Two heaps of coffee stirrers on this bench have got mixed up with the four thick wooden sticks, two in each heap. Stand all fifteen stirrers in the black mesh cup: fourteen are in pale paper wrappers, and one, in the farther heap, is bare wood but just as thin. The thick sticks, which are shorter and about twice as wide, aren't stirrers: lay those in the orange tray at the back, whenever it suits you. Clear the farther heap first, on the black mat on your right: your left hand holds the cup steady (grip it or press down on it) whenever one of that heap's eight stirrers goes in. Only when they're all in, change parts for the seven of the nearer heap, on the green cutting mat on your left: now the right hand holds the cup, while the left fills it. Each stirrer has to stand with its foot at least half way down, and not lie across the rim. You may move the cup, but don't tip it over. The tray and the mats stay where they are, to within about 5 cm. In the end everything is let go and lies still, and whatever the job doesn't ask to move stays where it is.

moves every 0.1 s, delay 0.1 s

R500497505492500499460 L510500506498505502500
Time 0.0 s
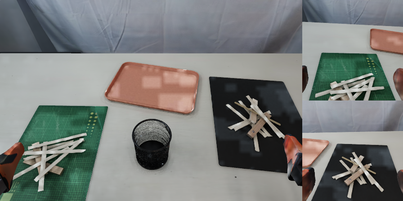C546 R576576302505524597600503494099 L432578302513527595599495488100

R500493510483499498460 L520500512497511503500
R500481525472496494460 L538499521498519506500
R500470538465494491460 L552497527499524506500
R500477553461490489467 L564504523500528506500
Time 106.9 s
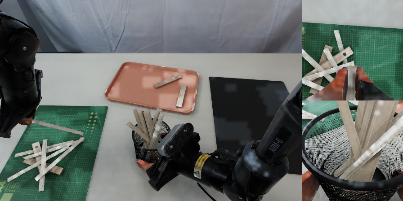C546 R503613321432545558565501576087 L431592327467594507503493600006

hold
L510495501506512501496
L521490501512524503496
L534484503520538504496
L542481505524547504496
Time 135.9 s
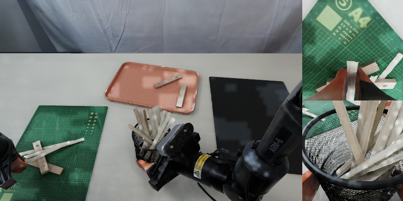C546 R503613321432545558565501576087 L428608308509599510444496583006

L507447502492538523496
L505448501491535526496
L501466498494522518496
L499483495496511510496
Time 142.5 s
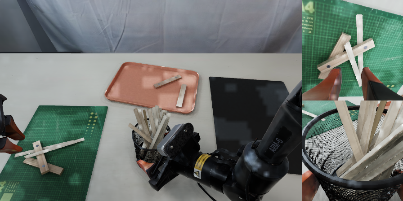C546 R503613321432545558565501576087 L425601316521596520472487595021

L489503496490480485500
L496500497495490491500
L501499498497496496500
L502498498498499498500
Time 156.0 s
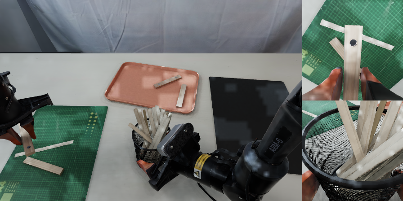C546 R503613321432545558565501576087 L433597318500600500583499556019

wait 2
L513499514500498501490
L527498528501496502490
L543498545503492502490
L551500553503488502490
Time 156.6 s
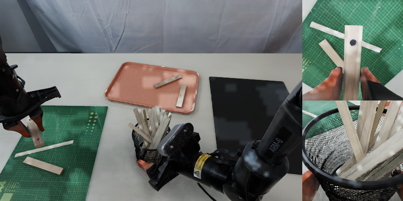C546 R503613321432545558565501576087 L440595326500600503580498560019

L555501558505484501490
L557501559506481500490
L557501558508479498490
L557501558509478497490
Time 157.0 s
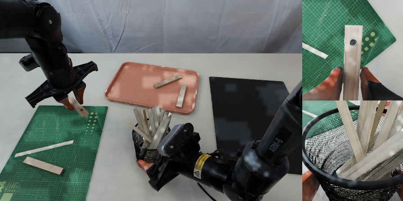C546 R503613321432545558565501576087 L459594347500599511567492574019

L556502558510477495490
L556503558510476493490
L551511554509476493490
L547518549507477493490
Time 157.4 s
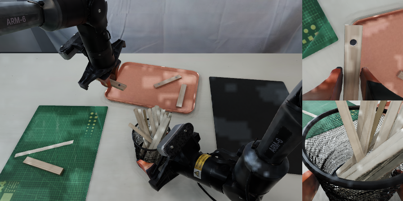C546 R503613321432545558565501576087 L479594367503597524544477587019

L534533535503482496490
L522543523499486499490
L510550510495492502490
L503551503494495504490
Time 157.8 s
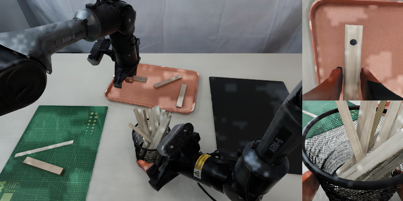C546 R503613321432545558565501576087 L488605376502597526526474593019

L500546499494497504490
L500541499495498504490
L501526499497500503514
L501514499499501502511
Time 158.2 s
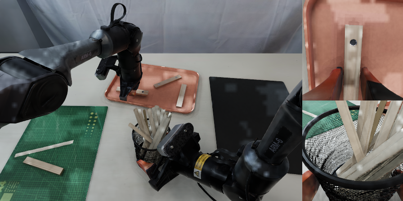C546 R503613321432545558565501576087 L488618376499598520523481595020

L501490499502502500508
L501474499504502499500
L493460492504516502492
L486452485503529505492
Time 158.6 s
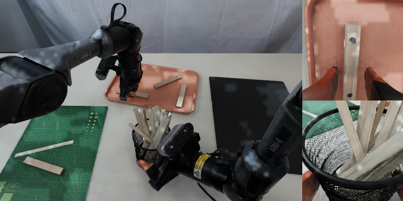C546 R503613321432545558565501576087 L487612375500598522526479594025

L478465476500544509500
L472482471496551512500
L469497468494554513500
L470503468493556513500
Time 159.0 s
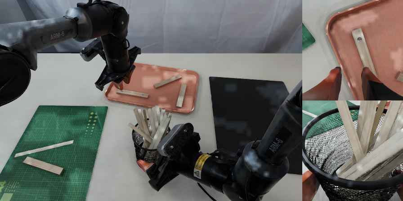C546 R503613321432545558565501576087 L479602366498598518571488570022

L470504468494557511500
L471503468494557509500
L470503468494557507500
L470503468494558506500
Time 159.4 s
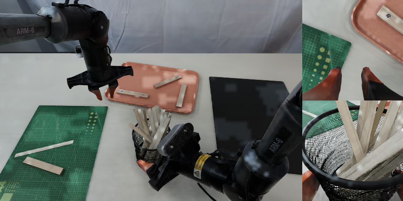C546 R503613321432545558565501576087 L468603354496599510599502515022

L470504468495558504500
L470504467495558503500
L470504467496557502500
L469504467496557501500
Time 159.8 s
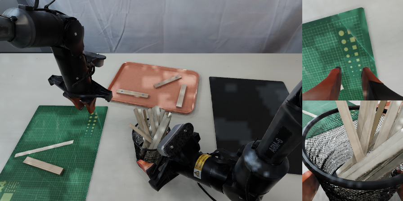C546 R503613321432545558565501576087 L457603342496600503588505453022

L469504467497557500500
L470504467497556499500
L475504472498547499500
L480504477499538498500
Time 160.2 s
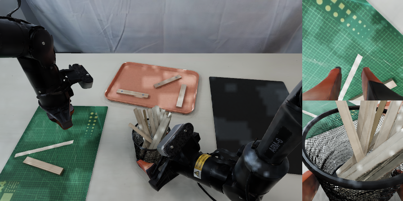C546 R503613321432545558565501576087 L446603331498600499545501411021

L490503487500523498500
L496502495500512498500
L500502500501504499500
L501502500
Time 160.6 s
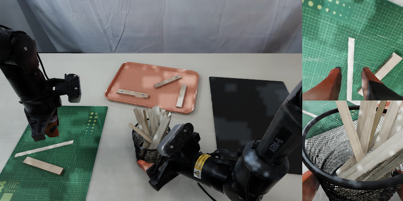C546 R503613321432545558565501576087 L443603328499600499527499404021

L502502500
L502503500
L501502500
L501502500
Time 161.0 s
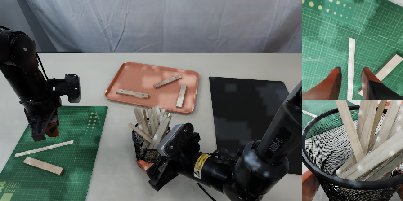C546 R503613321432545558565501576087 L443604328499600500527500404021

hold
hold
hold
L500517499499500500500
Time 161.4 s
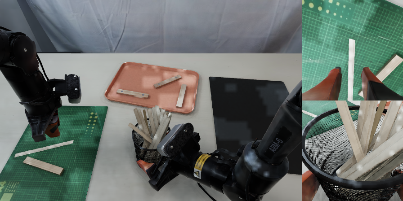C546 R503613321432545558565501576087 L443604328499600500527500404021

L499533499498500500500
L499542499
L500542499
L500532500
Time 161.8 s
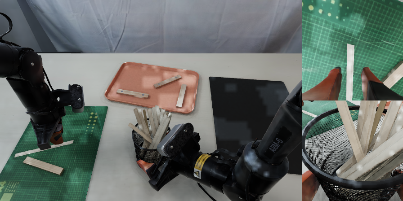C546 R503613321432545558565501576087 L443614327500600499527499404021

L500523501
L500516500
L500513500
L499510499499500500479
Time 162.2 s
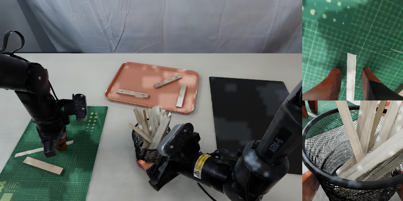C546 R503613321432545558565501576087 L443620328500600499527499404021

L499508499499500500479
L499507498499500501493
L500506499
L500505500
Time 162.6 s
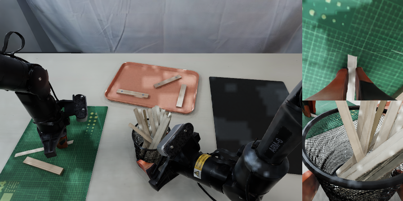C546 R503613321432545558565501576087 L443620328500600500527499404006

L499503501
L499498501
L499493500
L497483500500499494496
L496473500501499488496
L494458499503500479496
L493449496504500472496
L494445495508501468496
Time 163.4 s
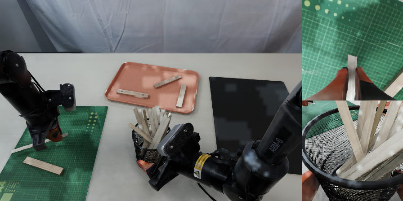C546 R503613321432545558565501576087 L441608329519598504529498404005

L495446495512502467496
L500464495509502478496
L503482495505502488496
L505494495500502495496
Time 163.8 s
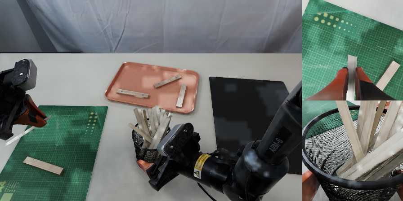C546 R503613321432545558565501576087 L439595329544589515529502404006

L503498495499501498496
L502499496
L502499496
L502499497
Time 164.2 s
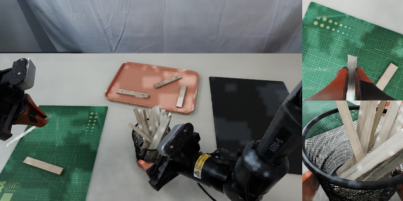C546 R503613321432545558565501576087 L439595328545588515528502404006

L501499498
hold
hold
hold
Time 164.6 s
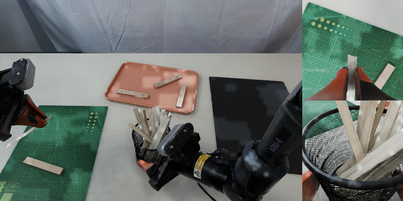C546 R503613321432545558565501576087 L440595327546588514528501404006

hold
L512492500504499508496
L524485500509498516496
L538476501518493518496
L543472503524490517496
